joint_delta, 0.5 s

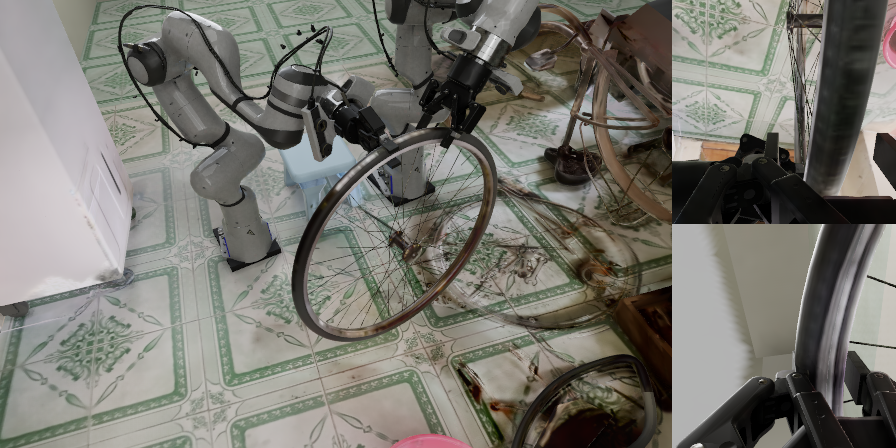R joints 30 -36 -1 -140 -115 150 36, 502 -83 601, 100 4 0, -1 15 -99, 34. L joints -37 -10 19 -95 -30 99 68, 485 25 596, 5 -59 -81, 100 7 1, 73. Camera 1171 -513 1160, -67 30 -68, 46 89 -6

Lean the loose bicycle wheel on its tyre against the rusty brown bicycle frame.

R500500500500500500500466 L497494487478520538499460
